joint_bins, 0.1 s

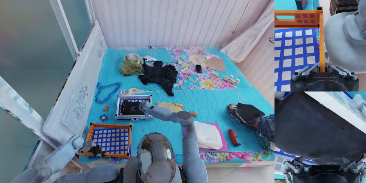R joints 22 78 -78 59 -78 21 -13, 732 83 66, 59 41 -70, -57 82 0, 103. L joints 21 11 41 -112 -29 -11 57, 237 320 77, -5 -55 -83, -100 8 0, 12. Camera -120 66 1236, 67 -1 -74, -2 -100 0

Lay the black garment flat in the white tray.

131 125 129 134 130 130 125 255 128 128 128 128 128 128 128 0
